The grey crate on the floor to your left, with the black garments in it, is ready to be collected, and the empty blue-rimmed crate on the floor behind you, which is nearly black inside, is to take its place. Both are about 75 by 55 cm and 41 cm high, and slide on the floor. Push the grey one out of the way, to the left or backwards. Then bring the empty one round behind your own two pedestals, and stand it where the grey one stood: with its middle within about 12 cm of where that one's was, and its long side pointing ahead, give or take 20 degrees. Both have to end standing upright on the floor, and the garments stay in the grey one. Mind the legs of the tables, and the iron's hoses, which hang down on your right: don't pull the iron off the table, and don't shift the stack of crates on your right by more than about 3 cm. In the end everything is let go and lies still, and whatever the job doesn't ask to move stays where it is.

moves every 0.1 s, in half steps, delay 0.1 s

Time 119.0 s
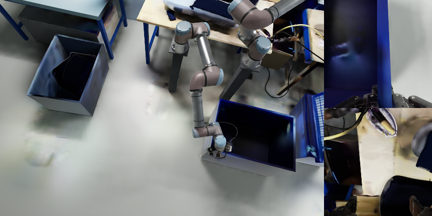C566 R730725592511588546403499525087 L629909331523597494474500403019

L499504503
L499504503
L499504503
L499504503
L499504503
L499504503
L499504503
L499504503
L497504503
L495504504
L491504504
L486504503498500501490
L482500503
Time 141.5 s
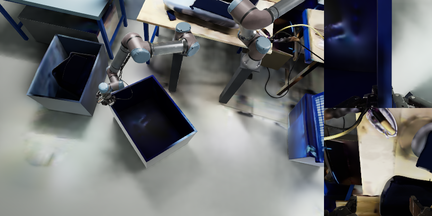C566 R730725592511588546403499525087 L388906439495600500417496444019

L472502542503506501490
L473502539503506501490
L475502538503506501490
L475500540503506501490
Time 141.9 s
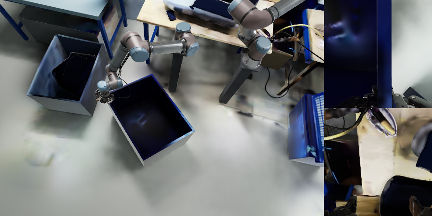C566 R730725592511588546403499525087 L385906444495600501416496446019

L476500542
L474500543503504501490
L474500543503504501490
L474500543503506503490
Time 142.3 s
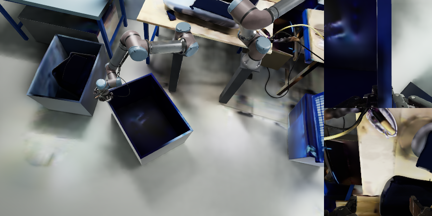C566 R730725592511588546403499525087 L382906448494600502415496448019

L474500543503506503490
L476502542503506501490
L476502542501506502490
L476500542
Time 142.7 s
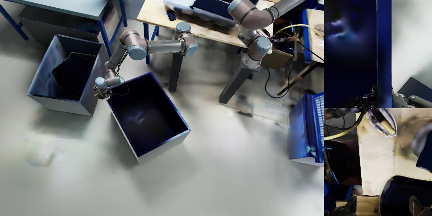C566 R730725592511588546403499525087 L379906454494600504414496450019

L477500544501506502490
L477500544503506501490
L480500545503506501490
L480500545503506501490
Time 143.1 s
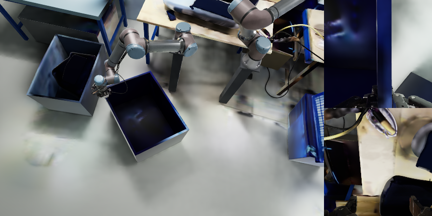C566 R730725592511588546403499525087 L376906459493600504412496452019

L480500545503506501490
L481502542
L481502544503506501490
L481502544503506501490
